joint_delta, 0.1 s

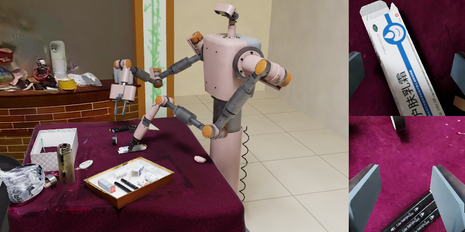R joints 144 -61 -118 -85 62 96 -25, 544 -271 137, 29 39 -88, 82 -58 1, 40. L joints -117 -107 156 -75 5 80 -47, 532 -53 31, 48 -20 -85, -38 -92 0, 72. Camera 945 1739 857, -32 -88 -34, -94 34 0

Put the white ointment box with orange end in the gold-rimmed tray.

R500500500500500500500501 L506505503506504485499501
